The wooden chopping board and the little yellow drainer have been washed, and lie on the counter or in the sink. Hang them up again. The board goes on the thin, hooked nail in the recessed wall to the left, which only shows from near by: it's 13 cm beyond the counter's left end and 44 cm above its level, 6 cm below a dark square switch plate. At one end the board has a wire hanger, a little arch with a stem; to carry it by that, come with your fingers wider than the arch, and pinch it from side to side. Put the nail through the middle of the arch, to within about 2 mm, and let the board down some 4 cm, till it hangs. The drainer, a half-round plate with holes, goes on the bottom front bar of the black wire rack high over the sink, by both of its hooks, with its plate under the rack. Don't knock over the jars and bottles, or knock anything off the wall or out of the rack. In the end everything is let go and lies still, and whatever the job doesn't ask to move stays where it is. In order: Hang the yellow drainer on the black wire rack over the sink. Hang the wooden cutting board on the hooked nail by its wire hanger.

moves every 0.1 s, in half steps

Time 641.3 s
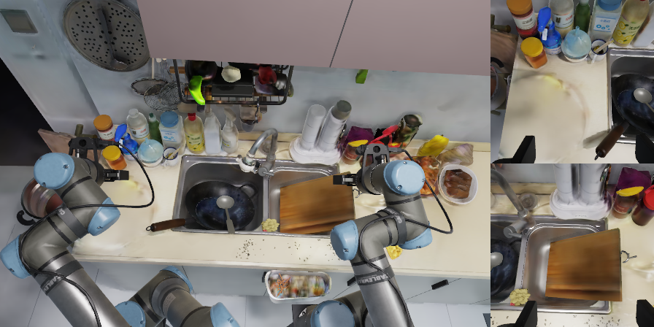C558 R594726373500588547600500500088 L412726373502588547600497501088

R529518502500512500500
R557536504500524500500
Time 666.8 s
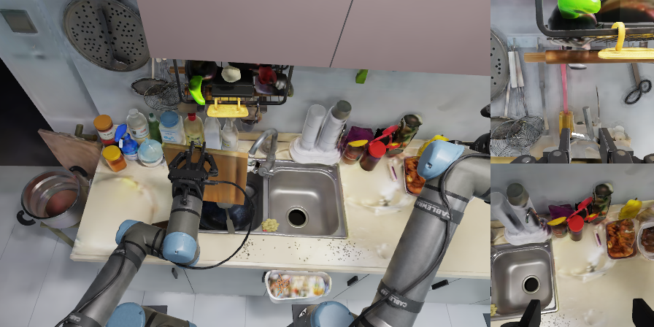C558 R645676366508587549599500483082 L475700388508503600600500492029

L355500558500486500490
L355500558500488500490
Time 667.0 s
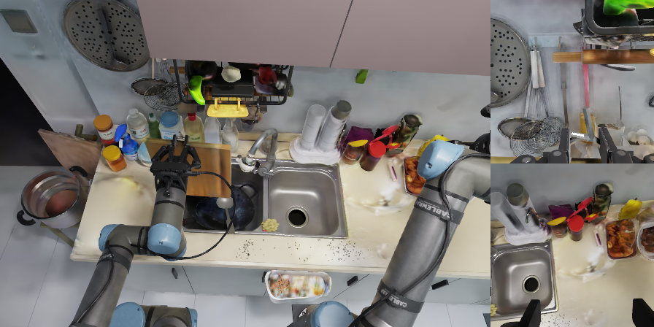C558 R645676366508587549599500483082 L462700394503503600600500497029

L353500558500490500490
L355502558500492500490
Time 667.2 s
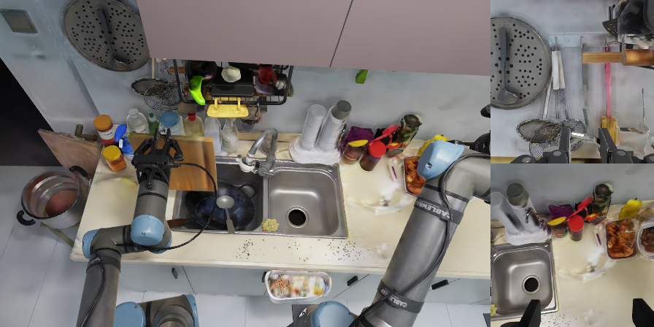C558 R645676366508587549599500483082 L449700399500502600600500500029

L352502554500492502490
L352500552500492502490
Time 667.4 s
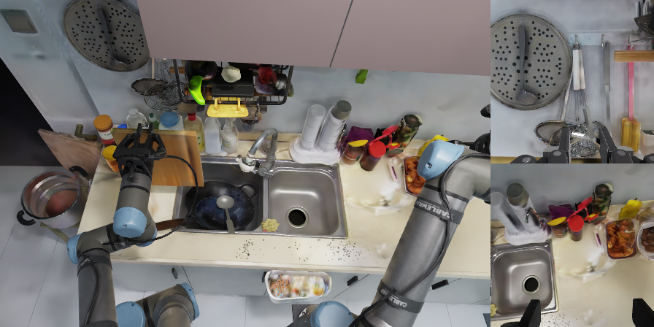C558 R645676366508587549599500483082 L436701404498503600600500502029

L349496548500494502490
L351496546500496500490
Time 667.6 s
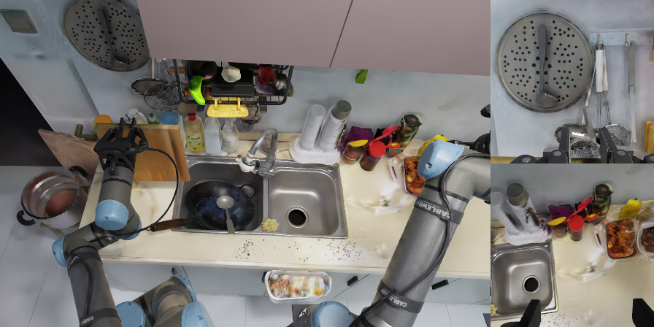C558 R645676366508587549599500483082 L422700408496503600600500504029

L348498541
L350498536
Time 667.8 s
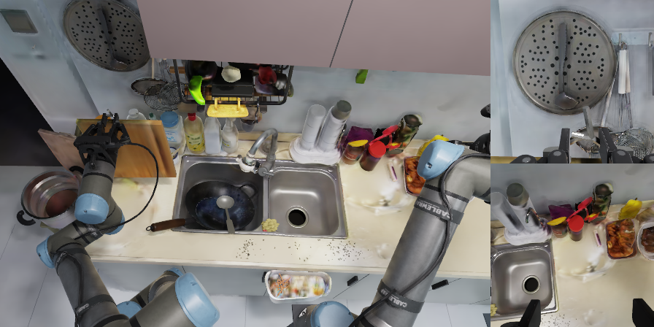C558 R645676366508587549599500483082 L409700412495503600600500505029

L347500529
L348500524
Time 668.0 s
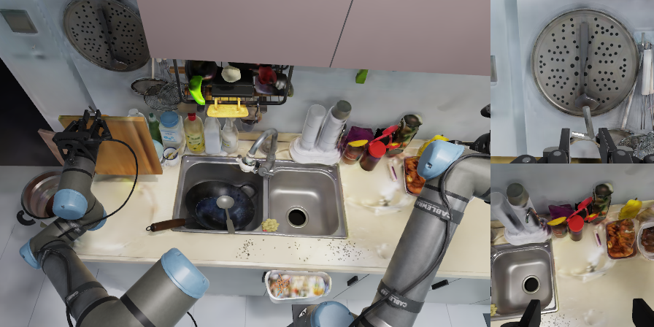C558 R645676366508587549599500483082 L395700414495502600600500505029

L345500521
L345502521
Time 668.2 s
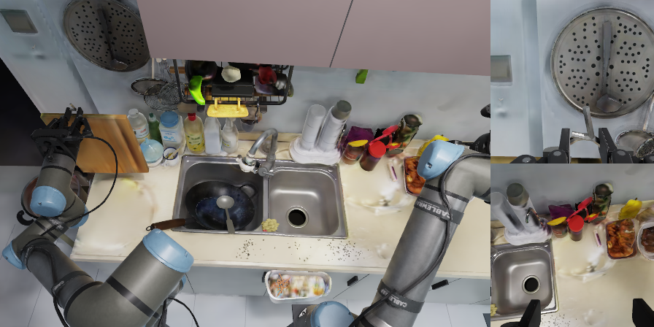C558 R645676366508587549599500483082 L381700416495502600600500505029

L347504520
L350506522
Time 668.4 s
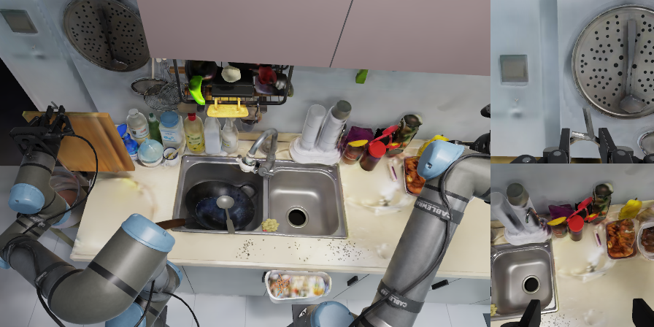C558 R645676366508587549599500483082 L367701418495502600600500505029

L350506526
L350508528
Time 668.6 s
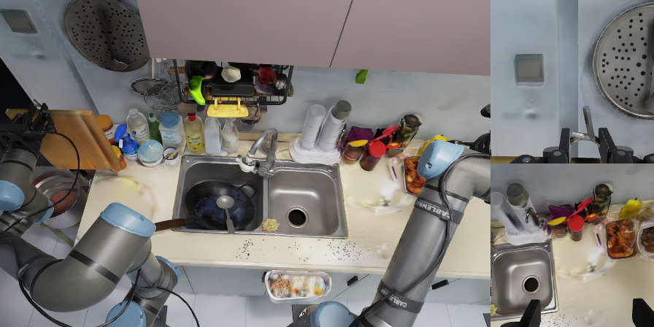C558 R645676366508587549599500483082 L354701420495502600600500505029

L353512534
L356514539
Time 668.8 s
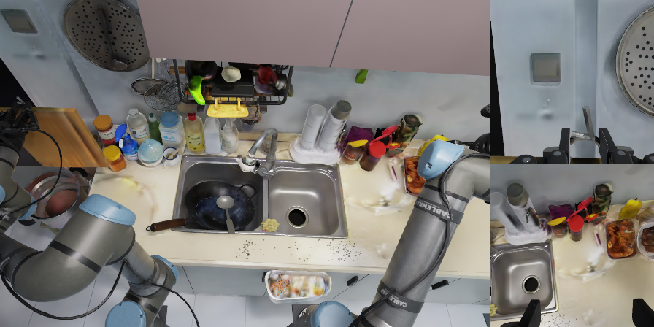C558 R645676366508587549599500483082 L341702423495502600600500505029

L366518552
L370520562
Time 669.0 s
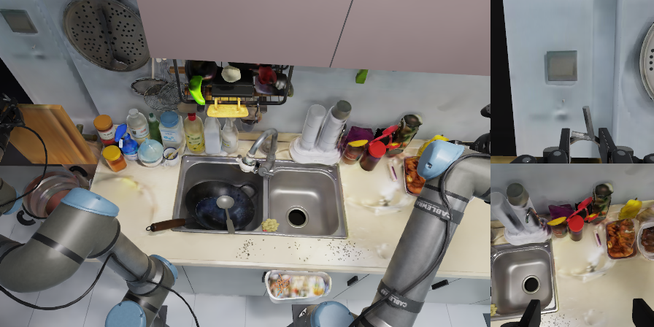C558 R645676366508587549599500483082 L329704428495502600600500505029

L393526584
L412528600
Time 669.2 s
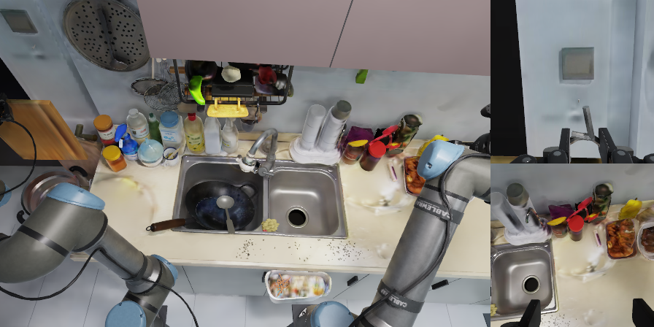C558 R645676366508587549599500483082 L319706435495502600600500505029

L447532619
L461532623
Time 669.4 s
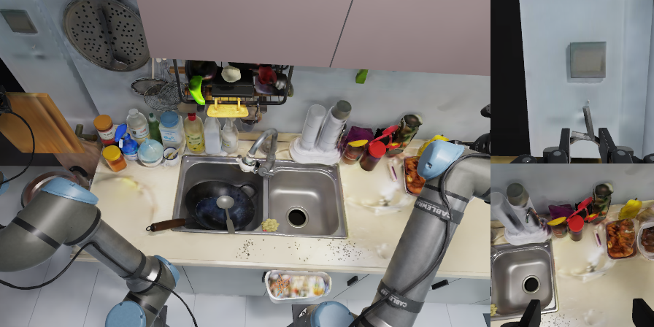C558 R645676366508587549599500483082 L314709446495502600600500505029

L486530627
L492526623
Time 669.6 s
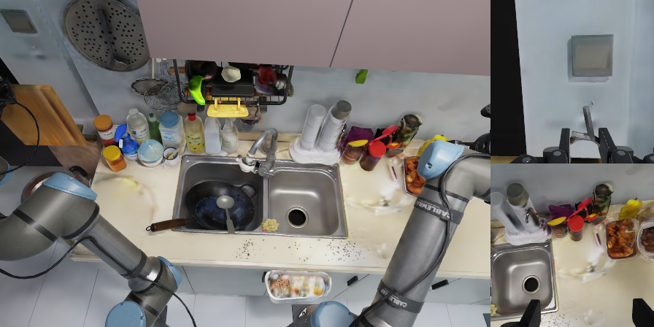C558 R645676366508587549599500483082 L312711457495502600600500505029

L501524619
L501520615502500500490
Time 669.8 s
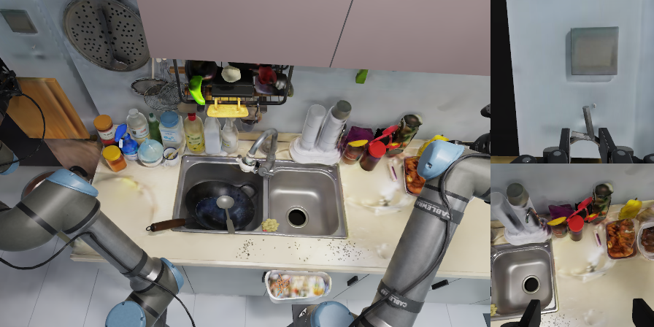C558 R645676366508587549599500483082 L312713468495502600600500505029

L502516607
L500514599
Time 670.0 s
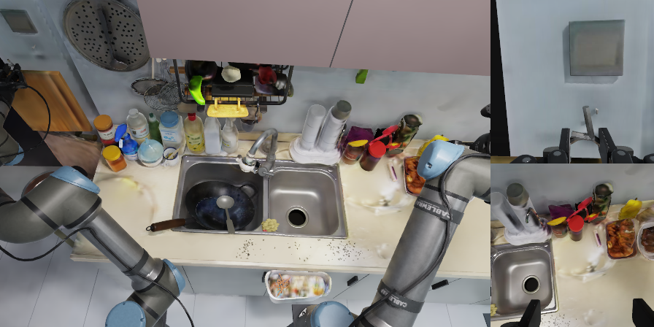C558 R645676366508587549599500483082 L312715477495501600600500505029

L501512575
L500506555
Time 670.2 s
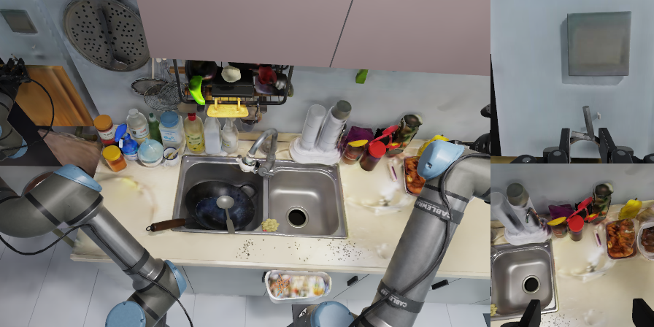C558 R645676366508587549599500483082 L312716484495501600600500505029

L502504526
L502500512
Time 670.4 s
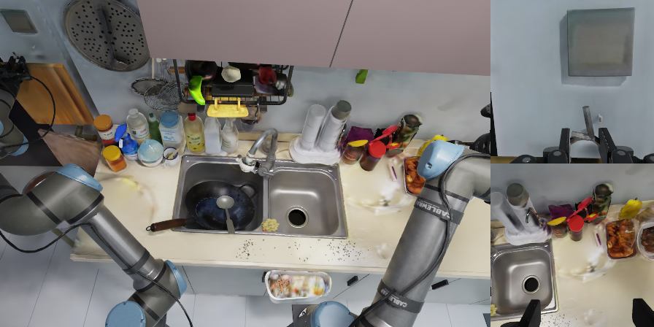C558 R645676366508587549599500483082 L312716486495501600600500505029

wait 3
L505500509
L509502519496500499490
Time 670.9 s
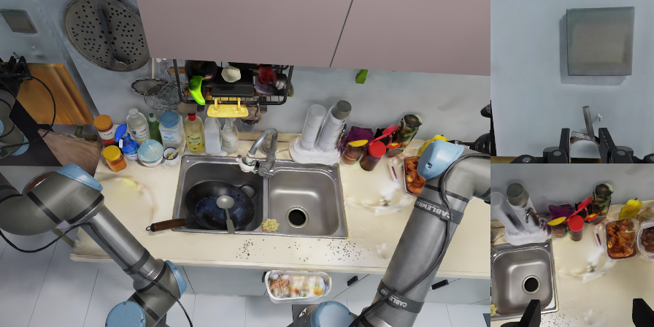C558 R645676366508587549599500483082 L312716487495502600600500505029

L515502536490500499490
L519502546484500500490
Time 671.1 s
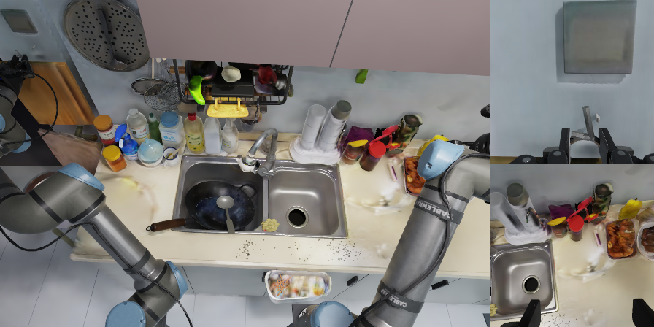C558 R645676366508587549599500483082 L314716490495506600600500505029

L523498549484500500490
L523500549484500500490
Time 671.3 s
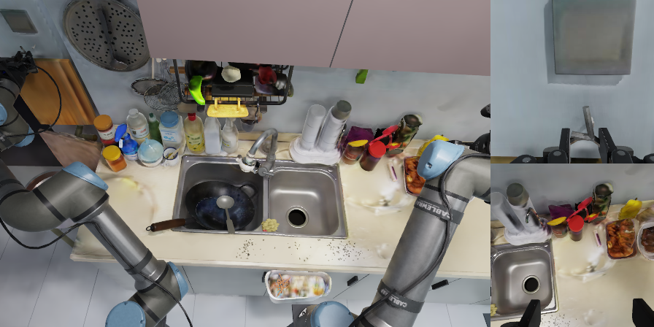C558 R645676366508587549599500483082 L316716494495511599600500505029

L516498542490500499490
L509500537
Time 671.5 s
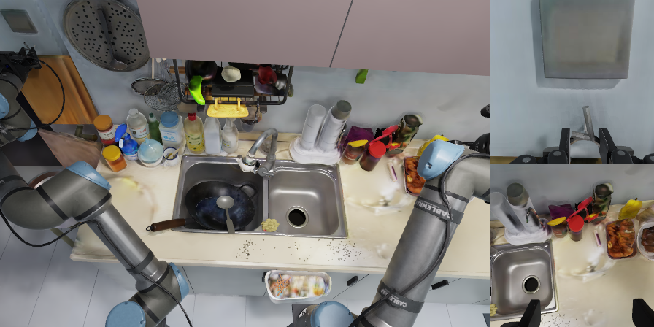C558 R645676366508587549599500483082 L317716498495514599600500505029

L500502530
L500502530
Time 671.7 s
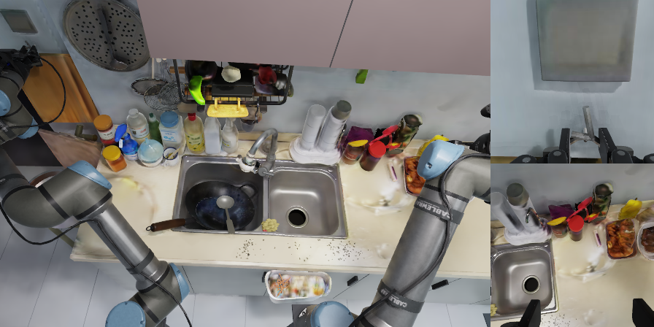C558 R645676366508587549599500483082 L317716501495514599600500505029

L500502528
L500502528
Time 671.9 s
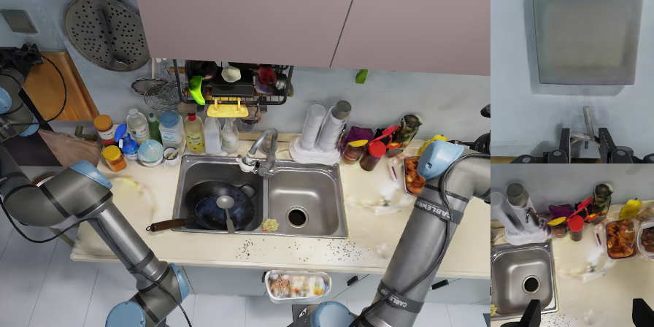C558 R645676366508587549599500483082 L317716503495514599600500505029

L500500524
L499500520
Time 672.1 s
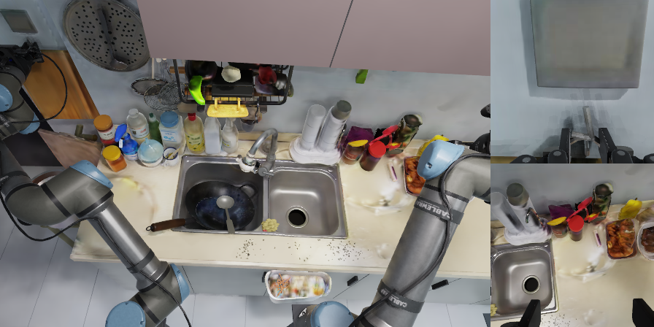C558 R645676366508587549599500483082 L317716505495514599600500505029

L501504510
L501508504
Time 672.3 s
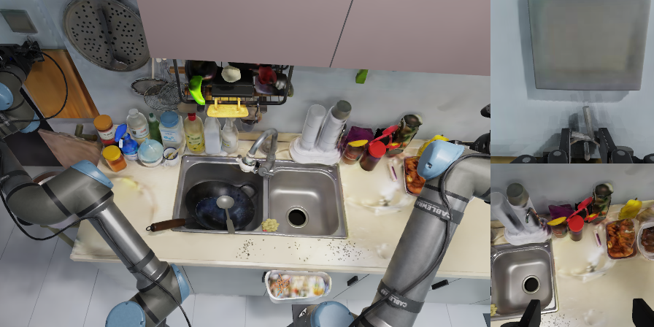C558 R645676366508587549599500483082 L317716506495514599600500505029

L500520500
L500528500
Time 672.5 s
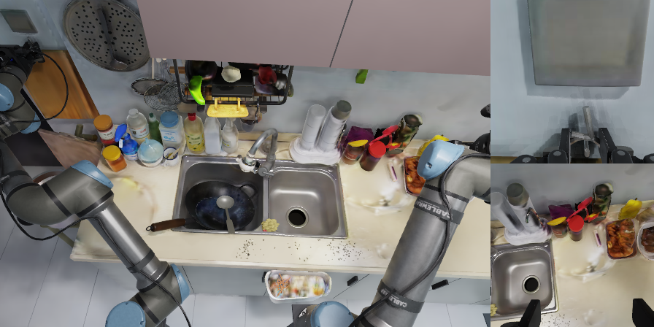C558 R645676366508587549599500483082 L317718506495514599600500505029

L500538500
L500538502
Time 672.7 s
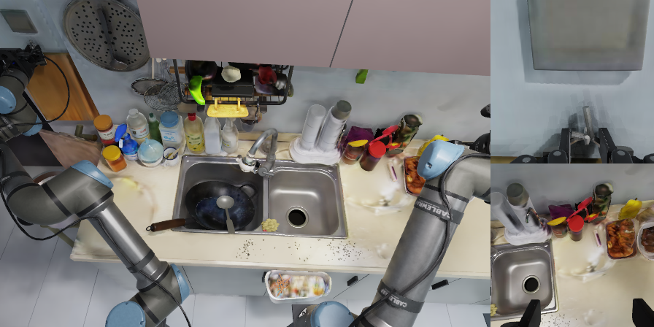C558 R645676366508587549599500483082 L317721506495514599600500505029

L500532502
L500526502
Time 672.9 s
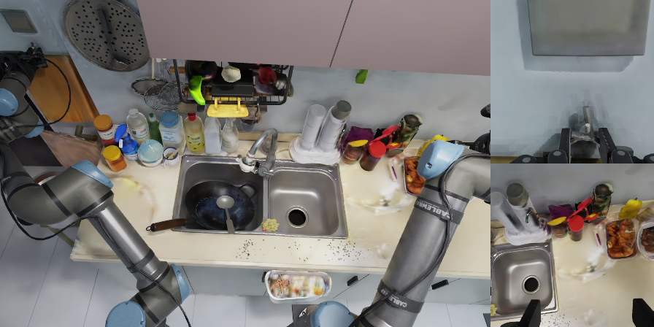C558 R645676366508587549599500483082 L317724506495514599600500505029

L500518500
L500514500
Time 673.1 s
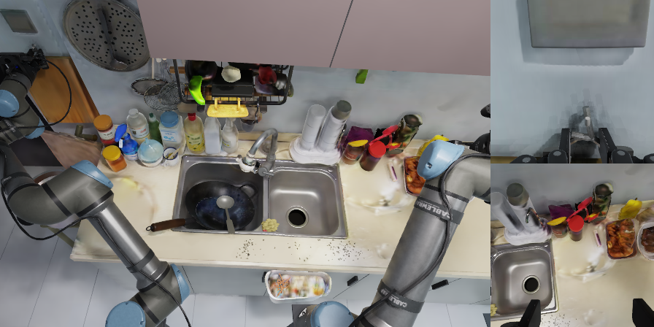C558 R645676366508587549599500483082 L317725506495514599600500505029

L500508500
L500506500
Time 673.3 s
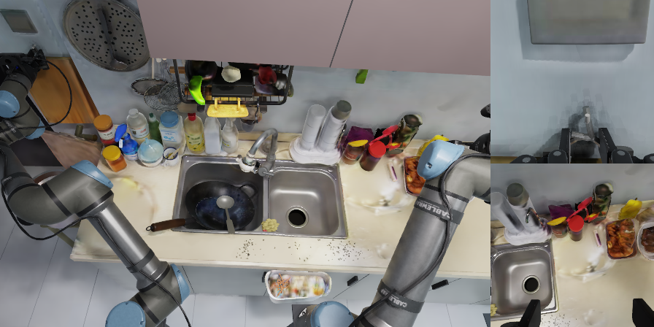C558 R645676366508587549599500483082 L317725506495514599600500505029

hold
hold
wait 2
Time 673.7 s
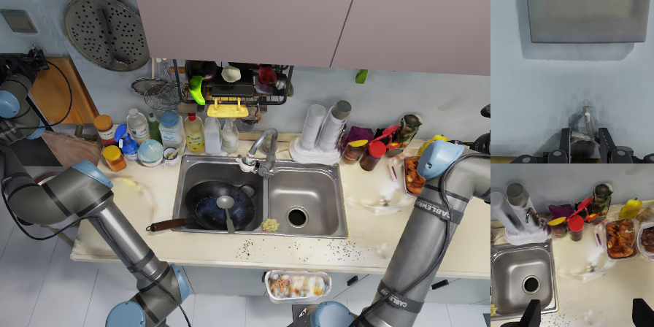C558 R645676366508587549599500483082 L317726506495514599600500505029

L500502500500500500540
L500502500500500500540
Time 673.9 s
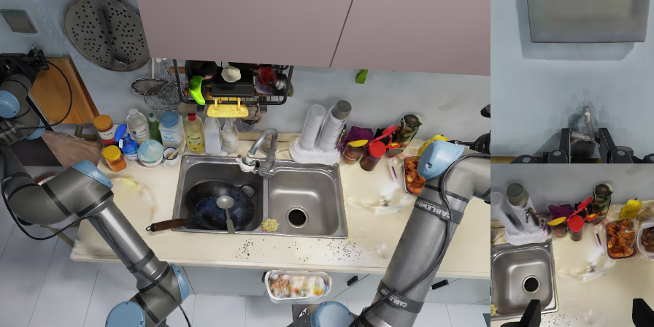C558 R645676366508587549599500483082 L317726506495514599600500505033

L500502500500500500540
L500502500498500500540
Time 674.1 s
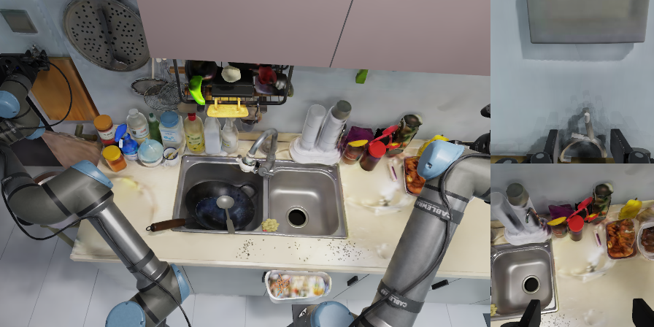C558 R645676366508587549599500483082 L317726506495514599600500505057

L500502500498500500538
L500502500500500500525
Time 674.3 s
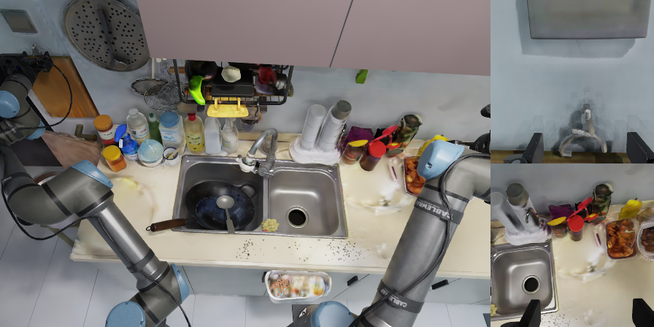C558 R645676366508587549599500483082 L317726506495515599600500505082

L500496486500500500512
L500496470
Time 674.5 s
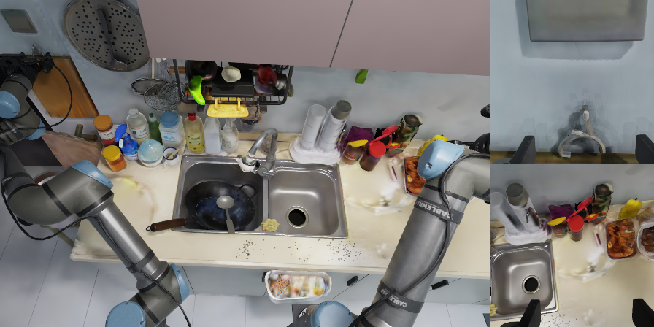C558 R645676366508587549599500483082 L318726505495514599600500505088

L502498431
L504492402
